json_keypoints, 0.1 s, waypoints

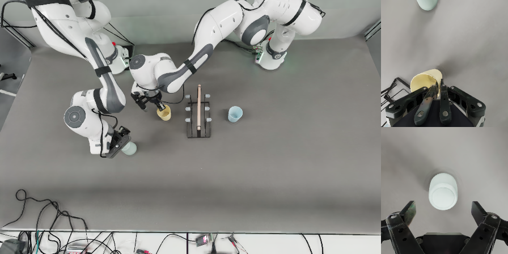R 589 -354 119, 0 -1 -100, 76 -64 1, 85. L 372 -171 81, 7 6 -100, -76 -65 -10, 4. Camera 802 33 940, -34 -4 -94, 0 100 -4
{"right": {"points": [588.7, -353.0, 238.6, 548.6, -320.1, 118.2, 629.0, -387.9, 118.9]}, "left": {"points": [363.4, -178.3, 200.9, 363.0, -178.4, 80.3, 381.1, -163.0, 82.6]}}

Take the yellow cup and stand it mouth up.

{"right": {"points": [587.6, -353.0, 237.1, 547.3, -319.2, 117.0, 627.9, -386.9, 117.1]}, "left": {"points": [362.4, -176.8, 201.3, 362.9, -175.3, 80.9, 378.1, -162.4, 82.8]}}
